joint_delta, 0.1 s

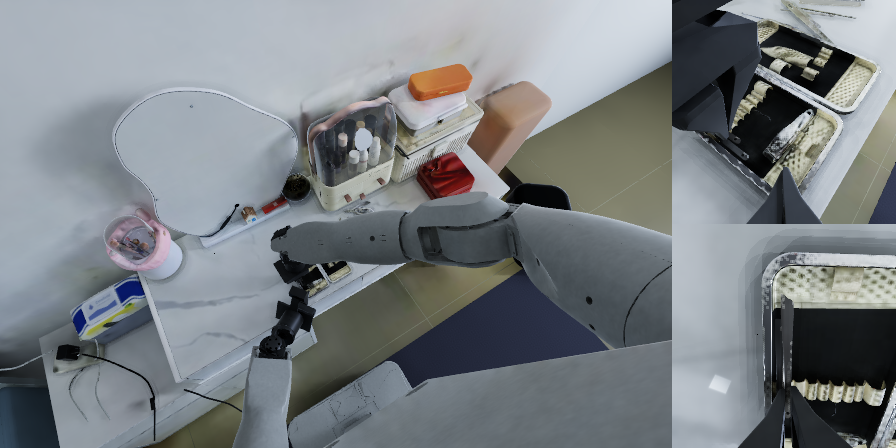R joints -42 -16 87 53 -115 -39 -45, 510 -31 20, -3 0 -100, 8 -100 0, 4. L joints -5 9 -28 -64 -6 -7 23, 442 -26 23, 54 -69 -49, -78 -62 0, 0. Torso joints -52. Base. Head -28 62. Camera 181 27 966, 40 -22 -89, -49 -87 0

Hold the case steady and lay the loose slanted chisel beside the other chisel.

R490501516495490507506496 B500500500
